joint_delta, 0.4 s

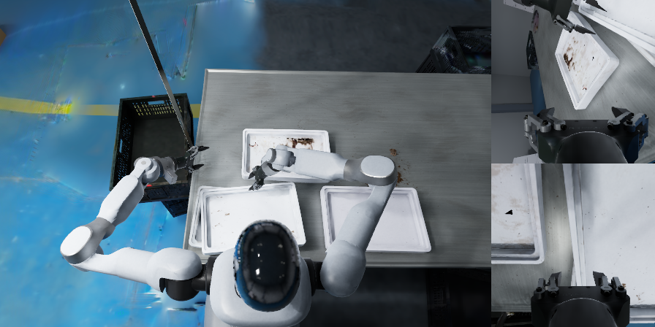R joints 32 62 -87 97 -116 35 30, 442 23 126, -1 41 -91, -100 -2 0, 57. L joints 27 -12 26 -97 10 -30 20, 544 224 207, 49 -71 -50, -41 32 -86, 101. Camera -88 44 1377, 45 0 -89, 1 -100 0

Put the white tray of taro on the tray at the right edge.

R528536460490519464501501 L502509499495496496494501
